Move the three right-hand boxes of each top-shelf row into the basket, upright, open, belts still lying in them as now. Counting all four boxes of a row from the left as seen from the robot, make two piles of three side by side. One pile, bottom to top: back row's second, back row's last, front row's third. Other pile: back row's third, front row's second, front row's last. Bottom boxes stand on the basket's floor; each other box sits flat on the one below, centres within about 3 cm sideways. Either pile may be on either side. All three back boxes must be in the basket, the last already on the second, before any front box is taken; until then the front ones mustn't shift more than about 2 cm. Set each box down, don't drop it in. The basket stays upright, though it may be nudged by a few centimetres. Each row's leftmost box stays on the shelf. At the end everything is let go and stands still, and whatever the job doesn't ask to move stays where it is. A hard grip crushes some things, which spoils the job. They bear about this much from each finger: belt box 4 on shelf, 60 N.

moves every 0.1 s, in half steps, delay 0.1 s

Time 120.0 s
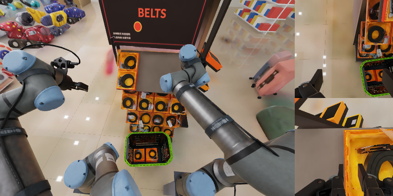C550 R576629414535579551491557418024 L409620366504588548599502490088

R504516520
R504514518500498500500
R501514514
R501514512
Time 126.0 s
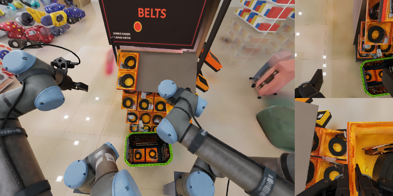C550 R552651361539583538506540408011 L409620366504588548599502490088

hold
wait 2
R496508500500502500490
R483522508498506502490
R461546516499514506490
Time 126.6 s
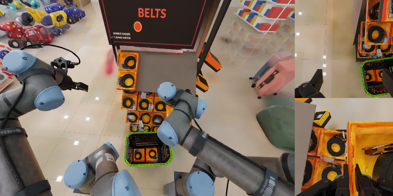C550 R552651361539584538505539408011 L409620366504588548599502490088

R442574524495520513490
R426600527496526517490
R417626530494532517490
R408652529494538517490
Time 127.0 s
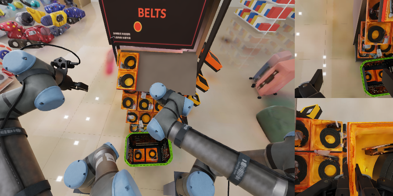C550 R541665366537588531490537408011 L409620366504588548599502490088

R406674527492544519490
R408696521490548521490
R415714510488552519490
R425730497488554517490
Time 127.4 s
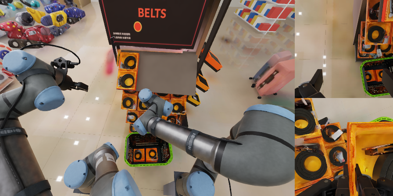C550 R524697371532593517460529413011 L409620366504588548599502490088

R438740484485558515490
R453746470485560514490
R467744455485560512490
R482736441485560510490
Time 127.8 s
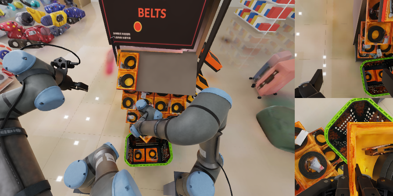C550 R512745367524597496426516435011 L409620366504588548599502490088

R499724428483558508490
R510710419482556504490
R519690412484552502490
R527668409484548500490
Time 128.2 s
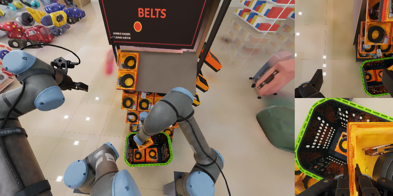C550 R512780355517597481409508460011 L409620366504588548599502490088

R532642413486544499490
R532618418486538499490
R529592431490530499490
R525566445492522499490
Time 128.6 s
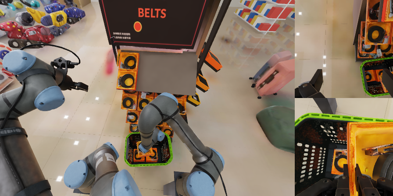C550 R518807339510594468401506487011 L409620366504588548599502490088

R517538464494514499490
R508516483496506498490
R503506494
hold
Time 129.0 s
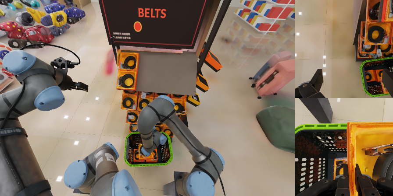C550 R519811335508593465400506493011 L409620366504588548599502490088

R502502498
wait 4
R498506502
R487526511
R472554525502502502490
R458584538
